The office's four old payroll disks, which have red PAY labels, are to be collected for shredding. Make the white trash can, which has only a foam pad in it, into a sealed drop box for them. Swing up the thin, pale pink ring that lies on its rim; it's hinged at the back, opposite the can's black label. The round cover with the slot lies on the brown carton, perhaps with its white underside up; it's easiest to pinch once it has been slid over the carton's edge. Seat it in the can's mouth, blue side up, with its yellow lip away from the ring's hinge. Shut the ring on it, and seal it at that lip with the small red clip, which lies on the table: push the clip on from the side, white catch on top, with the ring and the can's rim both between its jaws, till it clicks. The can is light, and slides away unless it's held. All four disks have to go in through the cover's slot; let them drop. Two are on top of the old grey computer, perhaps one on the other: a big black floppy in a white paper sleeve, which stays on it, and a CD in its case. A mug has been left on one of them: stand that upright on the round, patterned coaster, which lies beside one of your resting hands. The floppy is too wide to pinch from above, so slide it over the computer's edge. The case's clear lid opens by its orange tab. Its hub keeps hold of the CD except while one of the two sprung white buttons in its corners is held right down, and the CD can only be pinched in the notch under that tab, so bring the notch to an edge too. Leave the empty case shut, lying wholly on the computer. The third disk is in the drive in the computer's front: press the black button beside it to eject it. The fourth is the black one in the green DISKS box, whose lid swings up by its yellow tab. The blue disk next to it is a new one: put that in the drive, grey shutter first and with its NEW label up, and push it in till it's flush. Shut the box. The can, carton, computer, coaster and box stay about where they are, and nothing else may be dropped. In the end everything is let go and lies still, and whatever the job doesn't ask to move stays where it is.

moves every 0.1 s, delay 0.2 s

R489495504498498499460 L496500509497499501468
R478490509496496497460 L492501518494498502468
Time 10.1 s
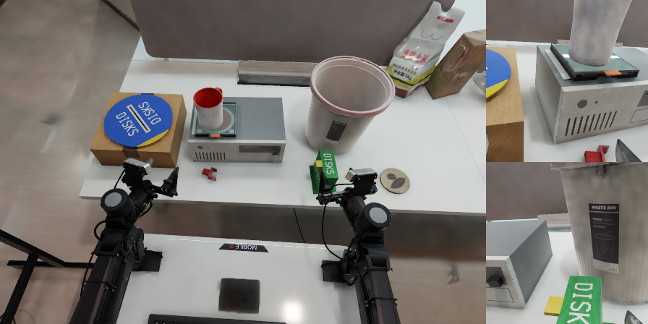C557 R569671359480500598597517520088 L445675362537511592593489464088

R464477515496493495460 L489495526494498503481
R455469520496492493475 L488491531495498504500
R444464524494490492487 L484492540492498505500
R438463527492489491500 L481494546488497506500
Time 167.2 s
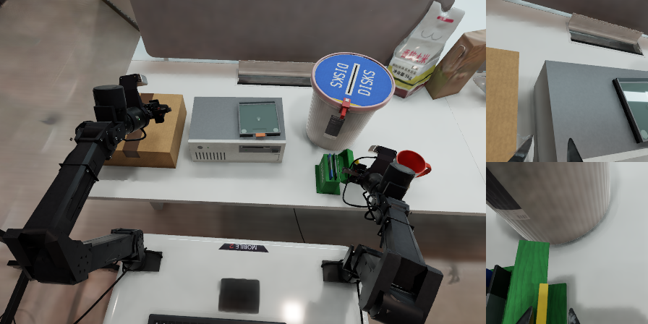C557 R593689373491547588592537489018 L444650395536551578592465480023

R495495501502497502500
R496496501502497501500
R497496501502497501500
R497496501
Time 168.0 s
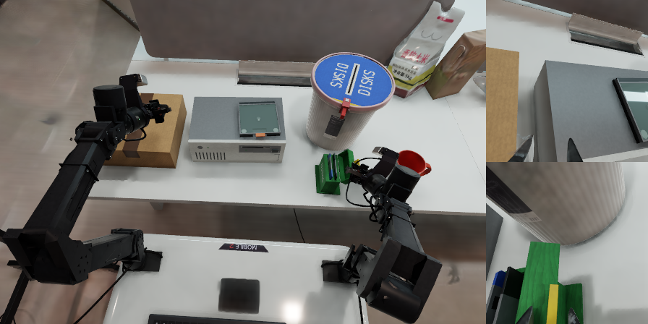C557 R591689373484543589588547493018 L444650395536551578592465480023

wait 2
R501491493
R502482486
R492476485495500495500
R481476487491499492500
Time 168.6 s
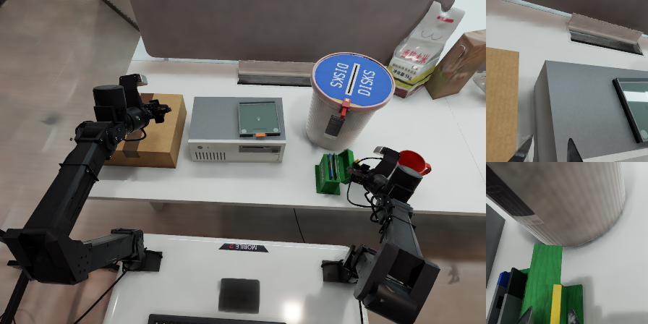C557 R592686372484542590588546494018 L444650395536551578592465480023

R475491485488500484500
R475507483487501477500
R479519482488501475500
R484522483491502475500
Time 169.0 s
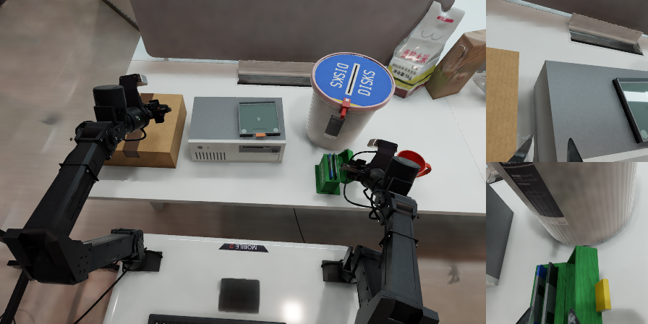C557 R584677368489550586595531494018 L444650395536551578592465480023

R492524486495503480495
R499526488497503485495
R503516494499503492500
R503505499500503497500
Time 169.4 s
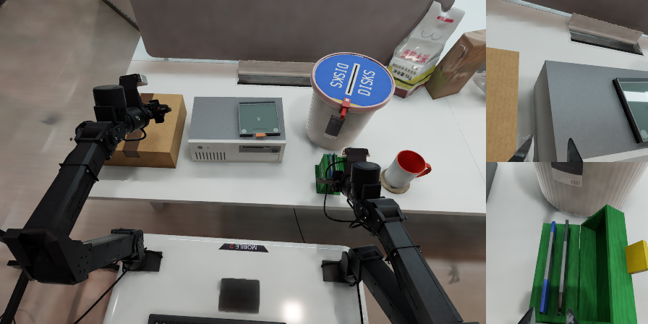C557 R576685362502560580600503496015 L444650395536551578592465480023

R503499501
R503500500
R503500500
R502500500
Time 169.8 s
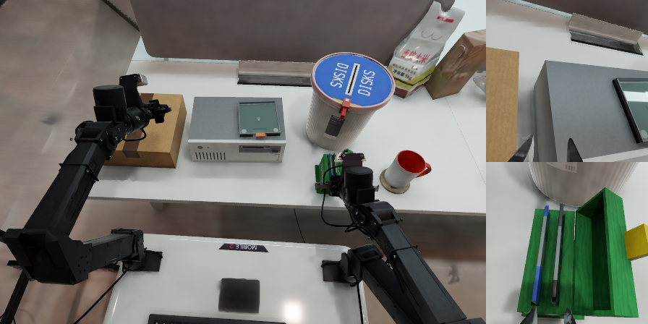C557 R576688361506560580600499494014 L444650395536551578592465480023

hold
hold
hold
hold
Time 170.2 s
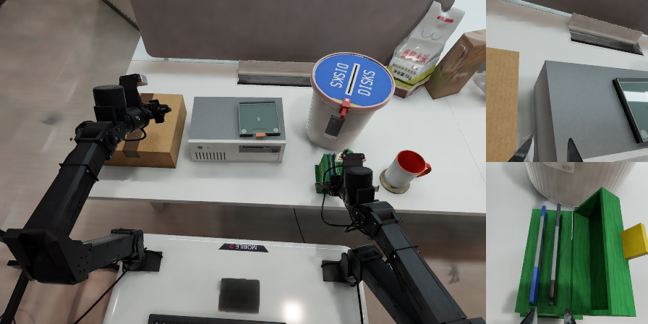C557 R577687361507560580600498493014 L444650395536551578592465480023

hold
R500507505
R500513510
R499515511
R499513511
R499510510
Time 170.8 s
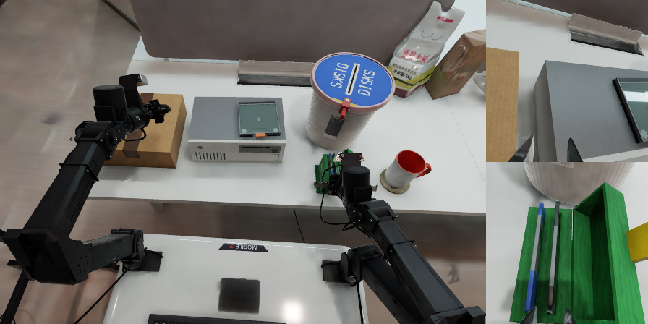C557 R577691363508561579600498492014 L444650395536551578592465480023

R499508508
R499504505501499500486
R499502502501499500486
hold
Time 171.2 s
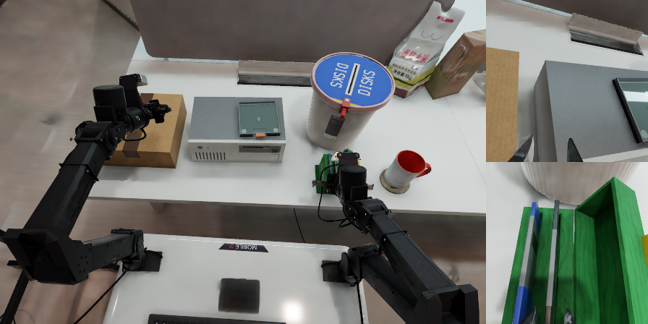C557 R577695367508560579600498492009 L444650395536551578592465480023

hold
hold
hold
hold
hold
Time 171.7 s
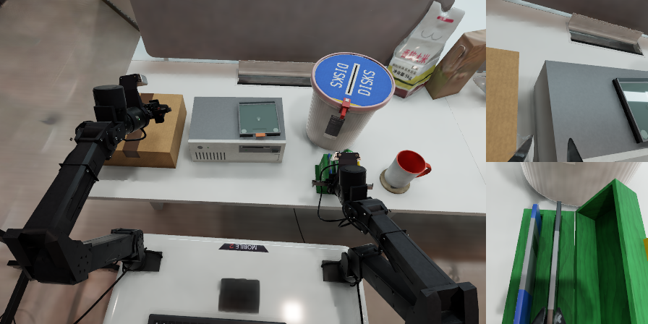C557 R577695367508560580600498492003 L444650395536551578592465480023

hold
hold
R499492499
R499483499
R500474500
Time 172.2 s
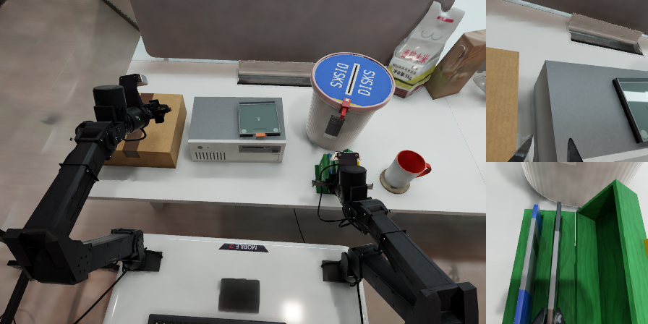C557 R577695367507560580600498493003 L444650395536551578592465480023

R501470500
R500468499
R500466498
R501466498
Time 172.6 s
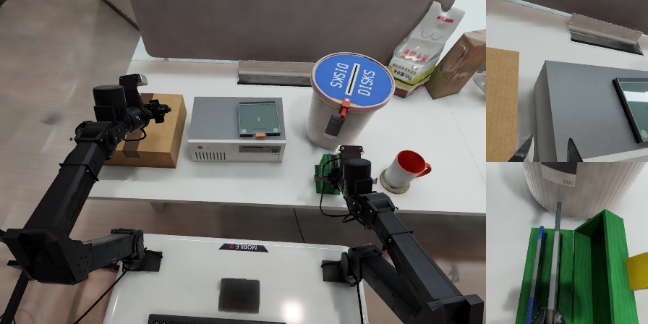C557 R576686367507560580600498493003 L444650395536551578592465480023

R501467498
R500467490
R500467482
R503463474500502500498
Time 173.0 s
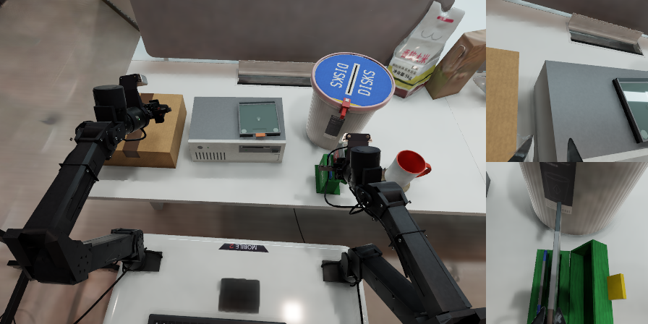C557 R576672367506559580600498493003 L444650395536551578592465480023

R506459470501504499498
R510445473504507498498
R513433478507510497498
R514435512510512497498
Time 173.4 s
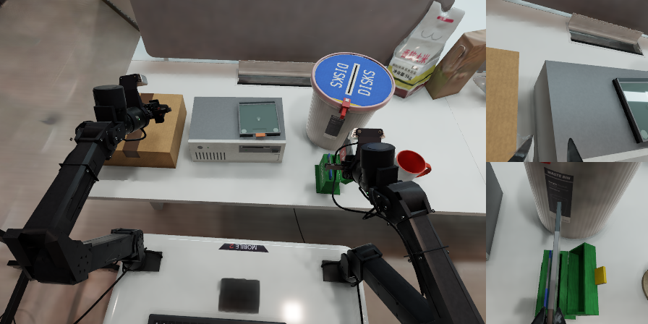C557 R576656359507557582600498493003 L444650395536551578592465480023

R513444542511513497498
R510452563512513497498
R509450568514512497498
R509458573513511498498
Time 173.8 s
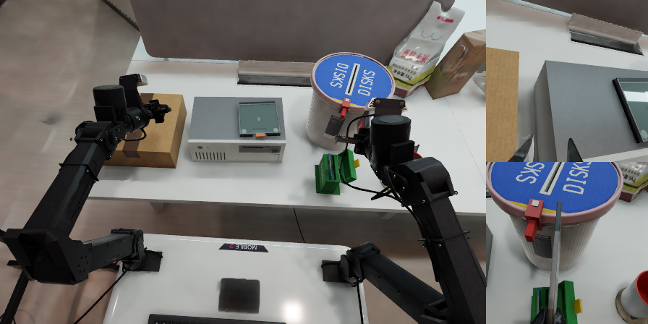C557 R580633366520547586598496480003 L444650395536551578592465480023

R509468576511509498498
R508483575509507498498
R507491572508506499498
R505497556507504499498
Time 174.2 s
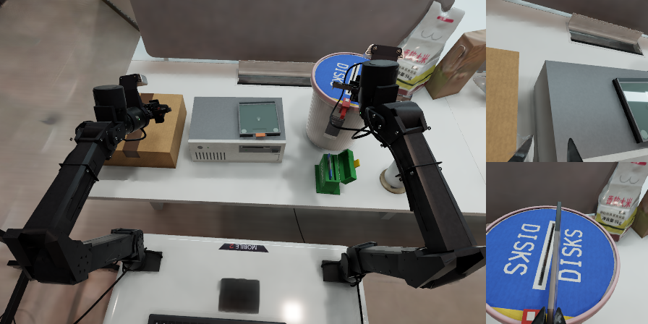C557 R583621396531536588595496468003 L444650395536551578592465480023

R505501542506503500498
R504506521505502500498
R502511507504502500498
R501505500503501500498
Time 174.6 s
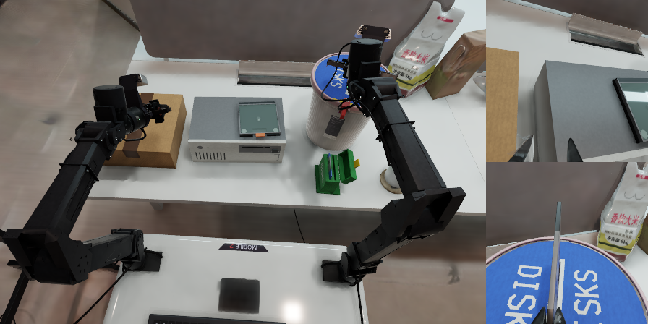C557 R585625416535531588593497464003 L444650395536551578592465480023

R501495498503501500498
R501489497504501500498
R501491497
R501492498
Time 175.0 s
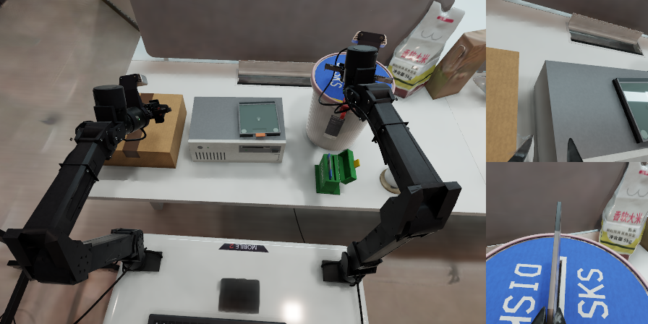C557 R586629418535530588593497464003 L444650395536551578592465480023

R501493497
R501493498
R501495499
R501498500
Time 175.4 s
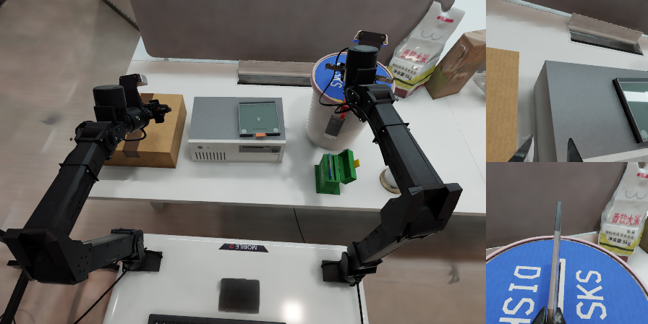C557 R586628418536530589593497463003 L444650395536551578592465480023

R500499500
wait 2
R499501500
R497502501
R498505501
R499509501
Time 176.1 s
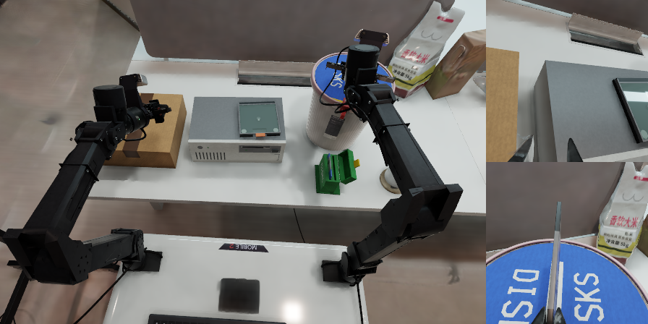C557 R586627417537528589593497463003 L444650395536551578592465480023

R500510500
R500509500
R500508500
R499508500
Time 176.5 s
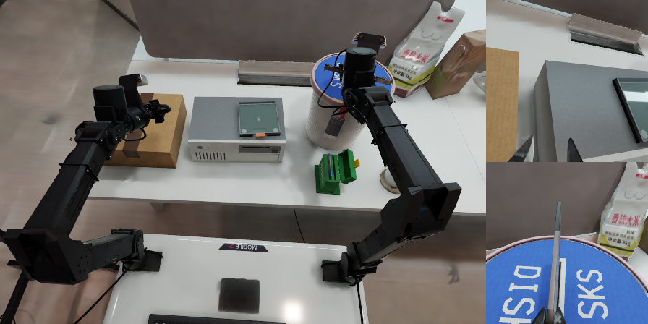C557 R586629418536528589593497463003 L444650395536551578592465480023

R499509500
R500509500
R500508500
R500508500
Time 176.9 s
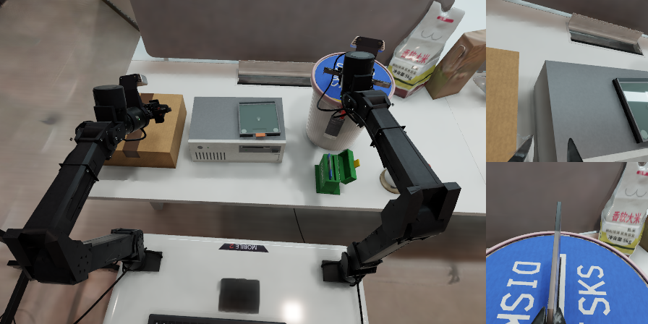C557 R586632418537528589593497463003 L444650395536551578592465480023

R500509500
R500509500
R500509500
R499509500
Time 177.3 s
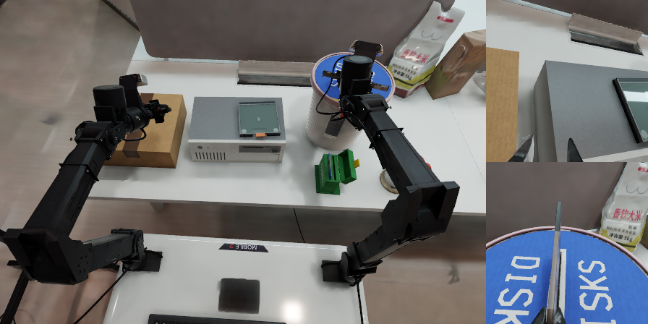C557 R586634418537528589593497463003 L444650395536551578592465480023

R499508500
R500505500
R500503500
R499502500
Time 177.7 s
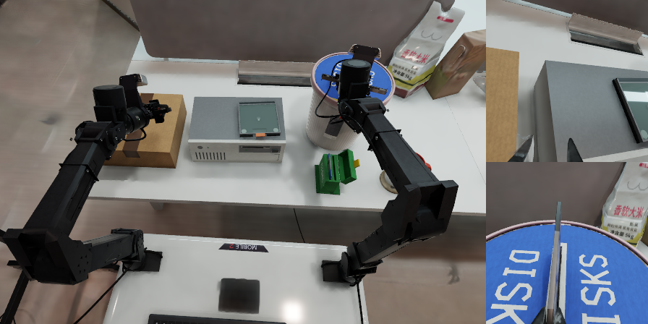C557 R586637418537528589593497463003 L444650395536551578592465480023

R499502500
R499502500
R499502500
R500502500
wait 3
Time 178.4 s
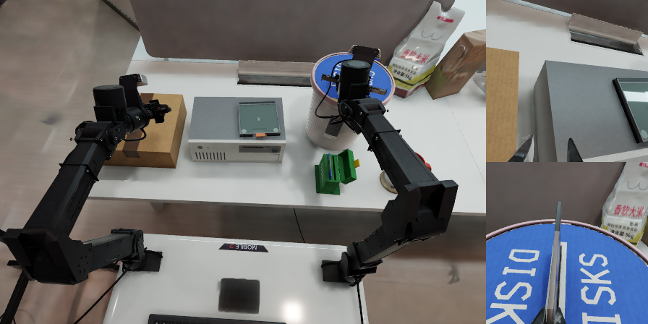C557 R586637418537528589593497463003 L444650395536551578592465480023

hold
R499500500499500501520 L509502495504504502500
R499500500499500501520 L517503491508508504500
R497491493499500500514 L532506485516514508500
R495483487 L541507481522519511500
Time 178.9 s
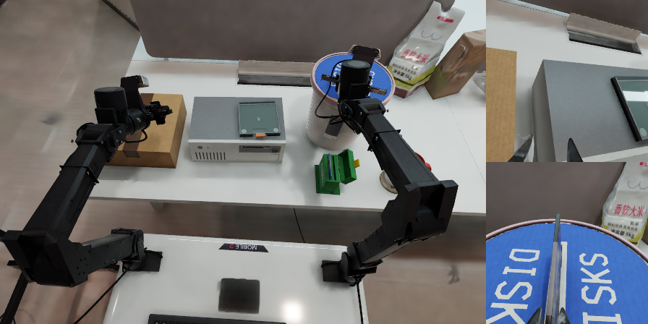C557 R586637418536528589593498463014 L446651393538550578591467477023

R495483467498499500500 L547506478526522512500
R496490450497498500500 L547504478528522512500
R497504435494497500500 L548504477528522513500
R496514428492497501500 L548505477528522513500
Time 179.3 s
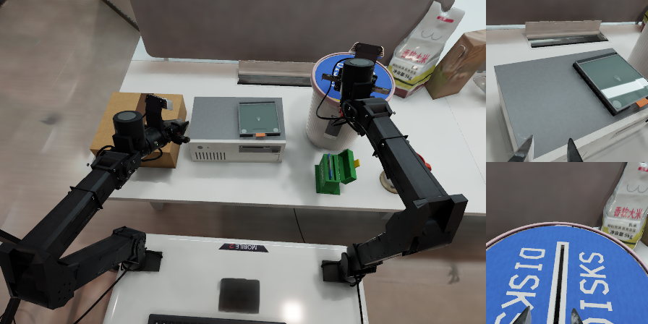C557 R583631409534529590594498465021 L463655384553535577584486448023

R495533431489495501500 L548505477529522513500
R495547437488494501500 L548506476529522512500
R492565453486492501492 L545504477527520511500
R490573466485491502492 L541503479524519510500
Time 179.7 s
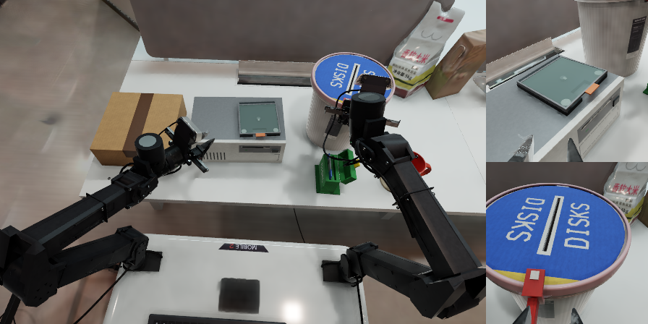C557 R580637383527536589596498472021 L483659373572521567564519425023

R489577475485491502494 L530501484519514507500
R489576477486491502500 L522502488514511505500
R491565481489492503500 L511500494508506503500
R492554484491493503500 L504499497504502501500
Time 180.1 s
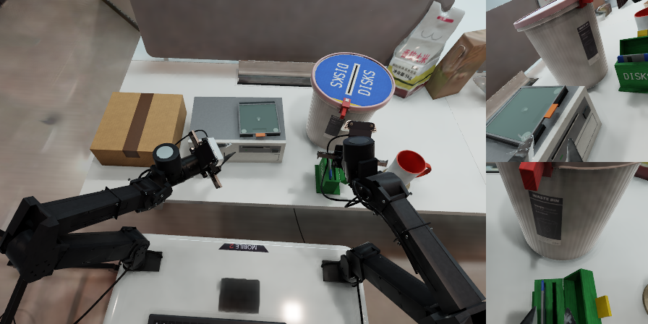C557 R576665369516553583598496483014 L497661365583513553543545422023

R494537490494495502500 L501499498
R496527493496497501500
R498513497
R500505499
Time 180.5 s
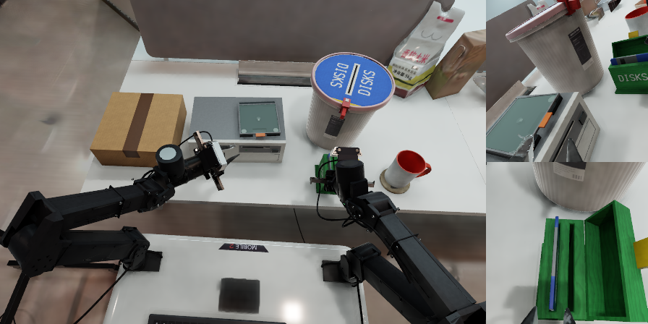C557 R573685363507562578600499492013 L499661363585512551539549422023

hold
R500502500
R501503500
R501503500
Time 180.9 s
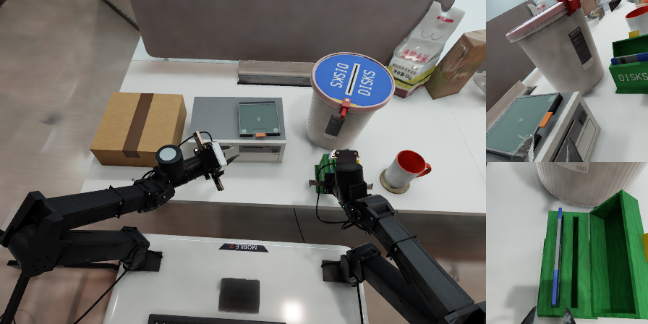C557 R572687362506562578600499493013 L499661363585512551540550423023

R501502500
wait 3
R501507504
R501514509
R500515511
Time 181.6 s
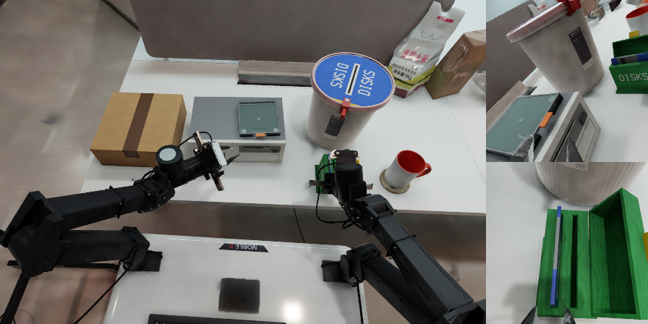C557 R572688363507563578600499492013 L499661363585512551540550423023

R499511511
R500508510
R500507508
R499503505501499500487
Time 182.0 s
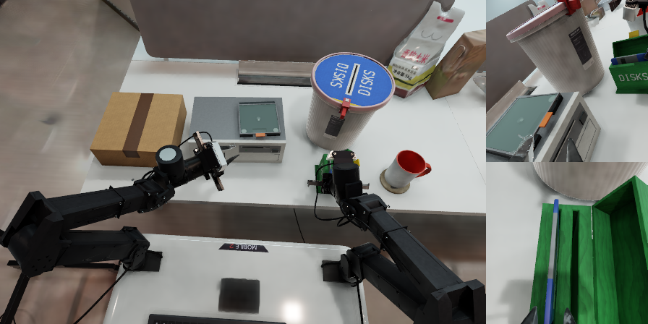C557 R573694366507564577600498492013 L499661363585512551540550423023

R499500503501499500487
hold
hold
hold
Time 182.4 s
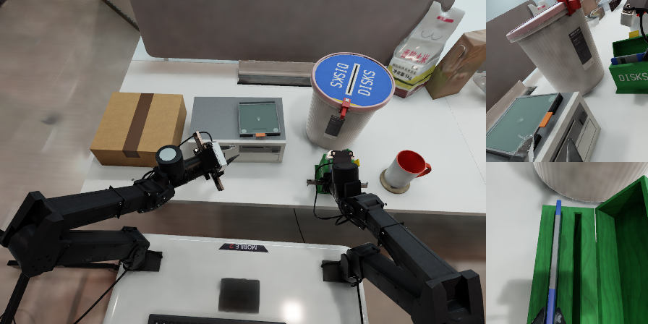C557 R573695367506563577600498493003 L499661363585512551540550423023

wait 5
R500491500
R500483500
R500475500
R500472499
R500470499
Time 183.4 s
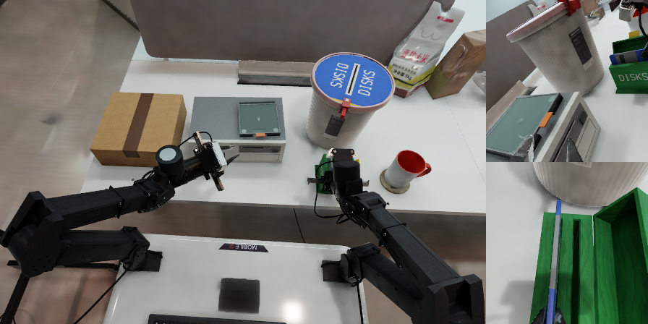C557 R573692368506563578600499493003 L499661363585512551540550423023

R501469498
R501469498
R501469497
R500470492
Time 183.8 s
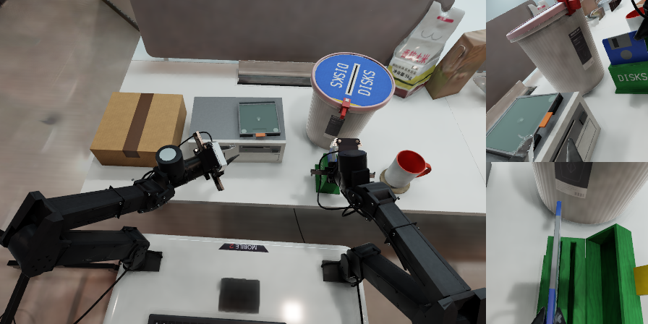C557 R573680368506562578600499493003 L499661363585512551540550423023

R500471486
R495476483494502503498
R490480484490504507498
R478491493483507515498
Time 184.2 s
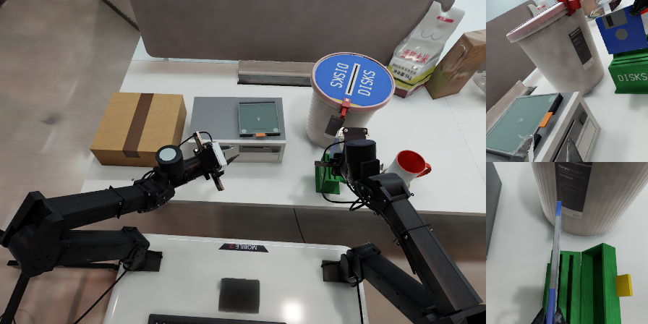C557 R572667366505562579600500493003 L499661363585512551540550423023

R470499500477509522498
R464502503474510526498
R463500502474510527498
R463499502474510527498
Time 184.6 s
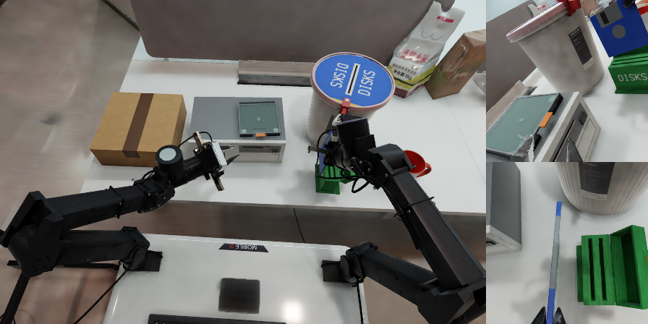C557 R563663366496576564597518484003 L499661363585512551540550423023

R463499501473509527498
R463499501473509527498
R462497501473509526498
R462496501473510526498
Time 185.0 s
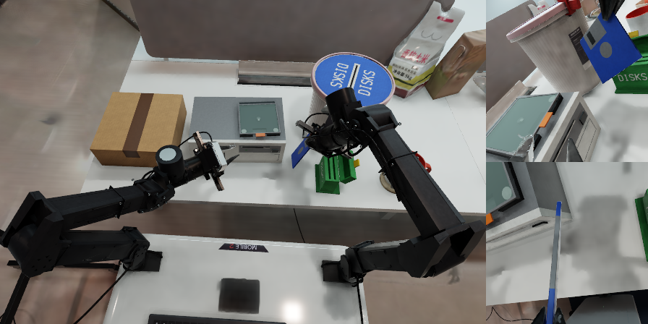C557 R548664370473587541583542464003 L499661363585512551540550423023

R462495501473510527498
R463494500473509526498
R463492501474508526498
R470493499479507521498
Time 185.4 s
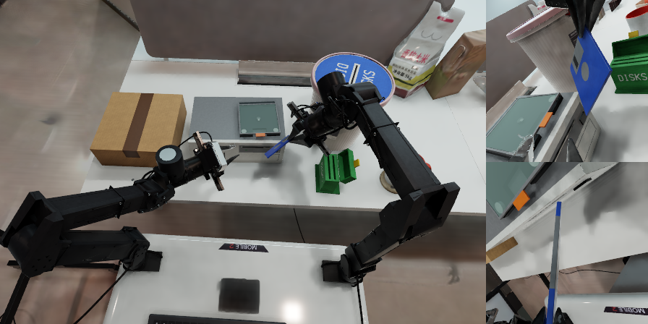C557 R535664372451584522564552443003 L499661363585512551540550423023

R477493499484505516498
R487494497490503509498
R494495495494501505498
R498496494497500502498
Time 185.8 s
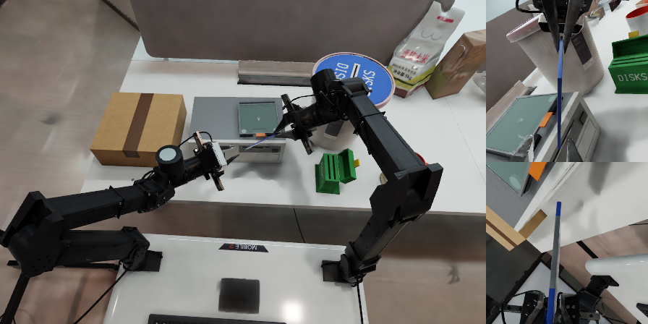C557 R522663374431572508543550425003 L499661363585512551540550423023

R498496494
R498497494
R498497494
R499497495
R500497496
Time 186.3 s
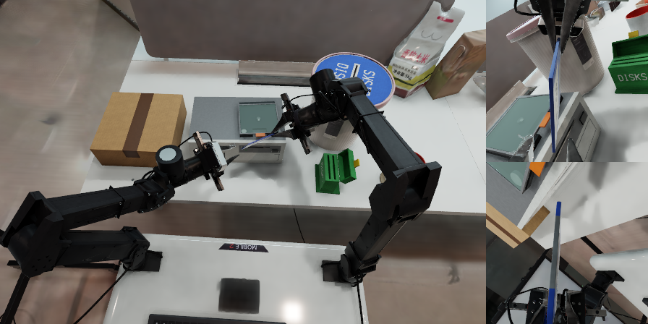C557 R522663374429570507541549423003 L499661363585512551540550423023

R500498498
hold
hold
hold
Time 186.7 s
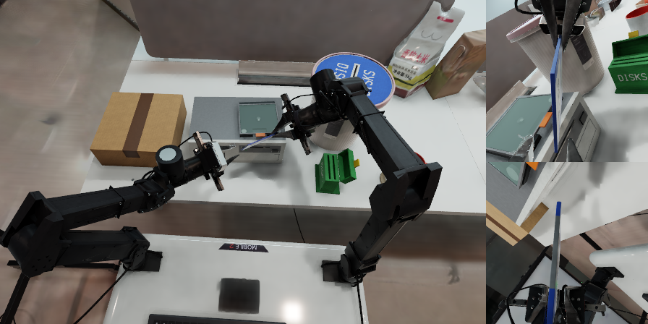C557 R521663373429570506541549423003 L499661363585512551540550423023

L507500505
L514501509499500500500
L518500511
L517499512
L515499511
L513498509
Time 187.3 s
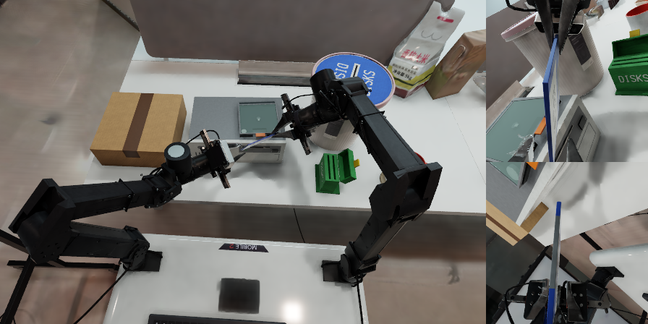C557 R521663373429570506541549423003 L504662366585513551539549422023

L508497505500500499476
L504498502500500500476
L501498501500500500489
L501499501
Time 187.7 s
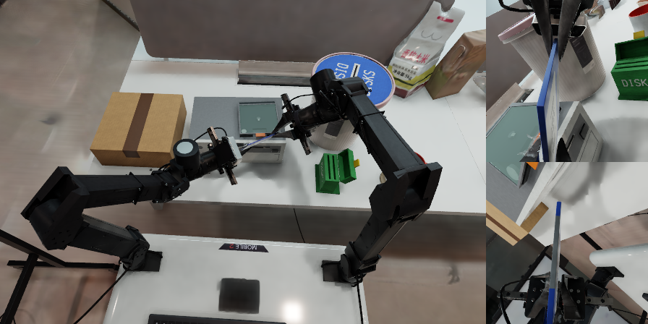C557 R521662373429570506541549423003 L508663368585513551539550422007

hold
hold
hold
hold
hold
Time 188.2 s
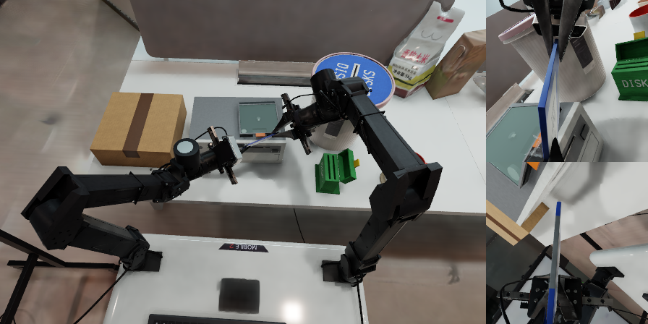C557 R522662373429570506541549423003 L508662369585513551539550422003

hold
R499500499500500500518
R499500499500500500518
R500500500500500500512
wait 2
